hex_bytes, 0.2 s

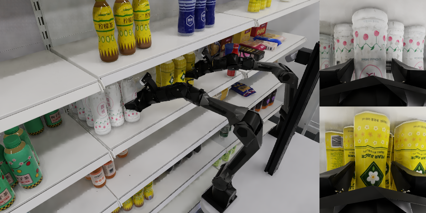R 146 540 1058, -83 41 37, -40 2 -92, 70. L -113 533 781, -86 42 28, -32 -2 -95, 69. Camera 928, 0 58 81, 100 0 0

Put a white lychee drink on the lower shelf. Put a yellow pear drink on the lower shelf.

7F480182B8008008002DC7F680382A800800800320
